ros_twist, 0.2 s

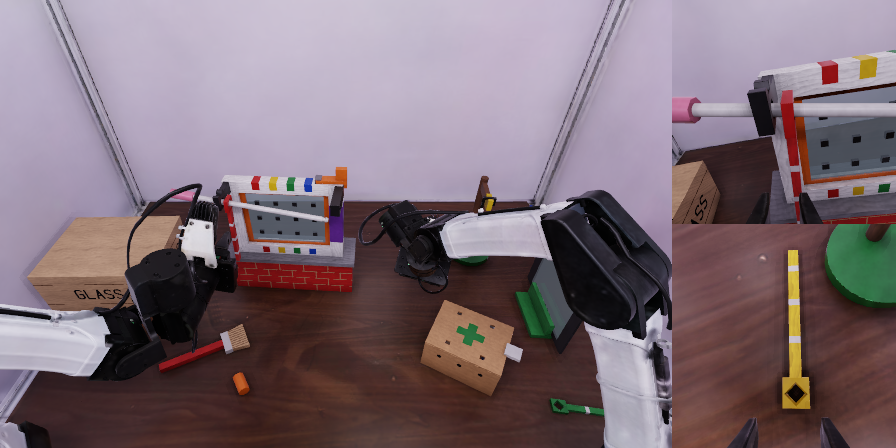R 430 -193 49, 57 -20 -80, -35 -94 -2, 39. L 333 194 226, 100 -7 -4, -8 -99 -15, 19. Camera -158 -20 663, 77 2 -64, 2 -100 -1

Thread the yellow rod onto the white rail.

right_twist: {linear: {x: 0.016, y: -0.023, z: -0.047}, angular: {x: -0.05, y: 0.04, z: -0.04}}
right_gripper: {position: 0.040}
left_twist: {linear: {x: -0.001, y: 0.001, z: 0.002}, angular: {x: -0.01, y: -0.01, z: 0.01}}
left_gripper: {position: 0.019}
